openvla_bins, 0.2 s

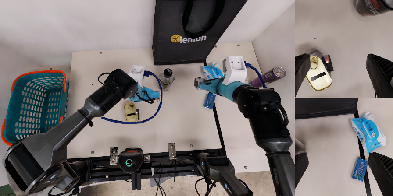R 261 -68 545, 2 -31 95, 100 3 -1, 92. L -21 -5 596, 19 13 97, 97 12 -21, 84. Camera 852, 0 -29 -96

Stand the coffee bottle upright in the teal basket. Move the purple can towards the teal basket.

171 127 128 133 139 162 254 142 114 122 145 133 152 237
